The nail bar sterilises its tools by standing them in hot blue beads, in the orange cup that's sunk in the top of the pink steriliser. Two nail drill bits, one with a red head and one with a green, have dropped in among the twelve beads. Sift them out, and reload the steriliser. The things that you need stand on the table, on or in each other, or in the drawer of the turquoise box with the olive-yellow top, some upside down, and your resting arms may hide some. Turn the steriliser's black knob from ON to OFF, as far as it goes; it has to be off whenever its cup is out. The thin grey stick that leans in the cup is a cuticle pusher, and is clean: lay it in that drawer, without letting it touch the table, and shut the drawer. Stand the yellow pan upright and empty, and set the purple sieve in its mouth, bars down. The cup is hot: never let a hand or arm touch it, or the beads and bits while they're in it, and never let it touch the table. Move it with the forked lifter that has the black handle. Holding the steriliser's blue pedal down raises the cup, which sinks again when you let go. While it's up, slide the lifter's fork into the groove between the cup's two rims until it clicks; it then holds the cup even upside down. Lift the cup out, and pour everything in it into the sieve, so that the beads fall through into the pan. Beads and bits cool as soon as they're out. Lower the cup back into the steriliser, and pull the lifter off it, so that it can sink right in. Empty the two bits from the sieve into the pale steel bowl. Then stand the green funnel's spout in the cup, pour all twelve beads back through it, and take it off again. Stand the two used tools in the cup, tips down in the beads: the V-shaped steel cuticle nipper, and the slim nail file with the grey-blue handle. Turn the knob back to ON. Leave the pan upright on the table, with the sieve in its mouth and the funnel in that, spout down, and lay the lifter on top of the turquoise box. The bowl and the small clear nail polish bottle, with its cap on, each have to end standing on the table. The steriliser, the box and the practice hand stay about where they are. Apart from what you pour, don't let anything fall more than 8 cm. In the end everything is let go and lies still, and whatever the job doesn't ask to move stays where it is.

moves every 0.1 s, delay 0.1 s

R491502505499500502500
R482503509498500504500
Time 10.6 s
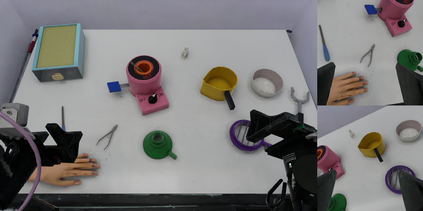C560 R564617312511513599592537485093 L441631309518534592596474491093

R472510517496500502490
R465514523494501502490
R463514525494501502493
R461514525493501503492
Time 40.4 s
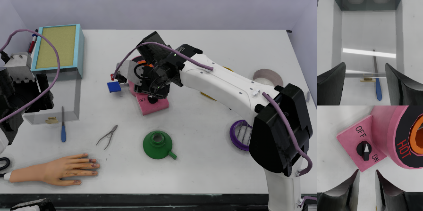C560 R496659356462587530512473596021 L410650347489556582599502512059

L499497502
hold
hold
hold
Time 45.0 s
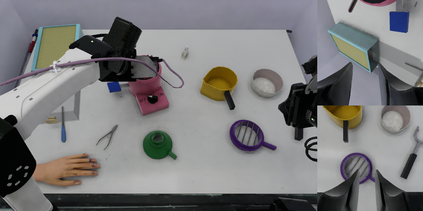C560 R581629327491555583599495514021 L462640368493579561498561421037

R504509494497504505500 L518498504493519525500
R499509495497501504500 L518499504493519525494
R497509496497500504500 L515499503493517524494
R497508496497500504500 L507500502494512519500
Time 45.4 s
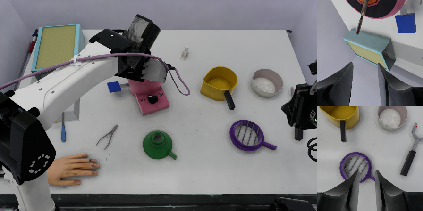C560 R583629326493556583599496510021 L470639372489579560474556421034

R497508496498500504500 L505500501495511517500
R498507497498500503500 L503501500495509516500
R499505498 L504500501496509515500
L505500500496508513500
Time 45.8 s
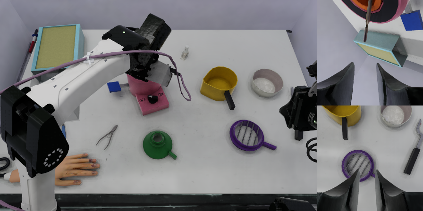C560 R582631326492557582599499511021 L475637373485579559460550423032

L502503498496507511500
L500502499496505510500
L500501500497505509500
L502501501497504509500
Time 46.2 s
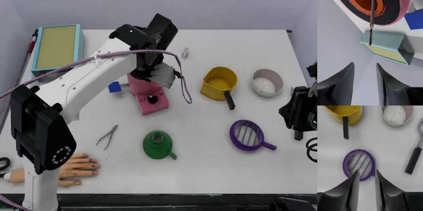C560 R582631326491557581599500511021 L477637374484579559453546425032

L502503499497504509500
L500503498497503508500
L497504497497503507500
L494503497497502506500
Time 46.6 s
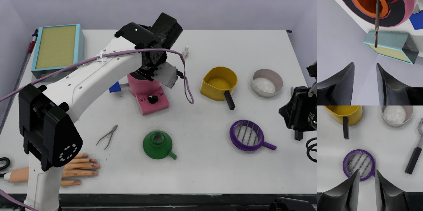C560 R582631326491557581599500511021 L480637375483579559450545426032

L494502497498501505500
L494502497498501505500
L494503497498501505500
L495503497498501504500
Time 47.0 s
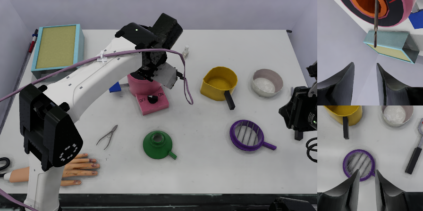C560 R582631326491557581599500511021 L479637375482579559448544426032

L496503498498501503500
L497503498
L498503498
L498502499
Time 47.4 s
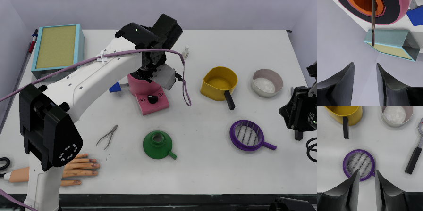C560 R582631326491557581599500511021 L479637375481579558446541426032

L499502499
L499502499
L499502499
L499502500
hold
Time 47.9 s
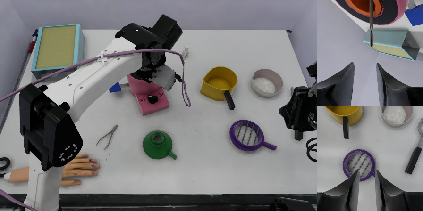C560 R582631326491557581599500511021 L478638374480579558446540426032

hold
hold
L501508503
L501515506502500499500
L502519508
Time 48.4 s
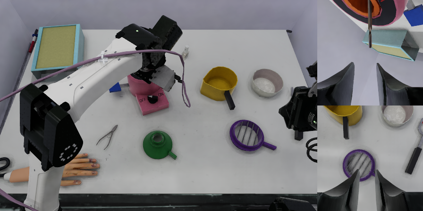C560 R582631326491557581599500511021 L478639374480580557446539426032

L503516510503500498500
L503508512504500497500
L502508512504500497500
L500510510503500498500
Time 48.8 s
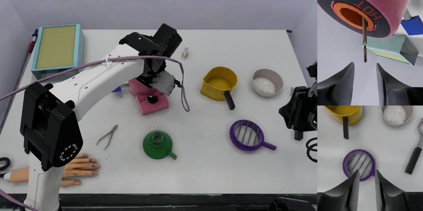C560 R582631326491557581599500511021 L479644375480580557445539426032

L499510510
L499507510
L498506510502499498500
L498508510
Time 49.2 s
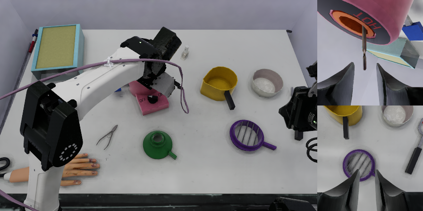C560 R582631326491557581599500511021 L479647376481579558445541427032

L497509508
L498508507
L498506506
L499505506
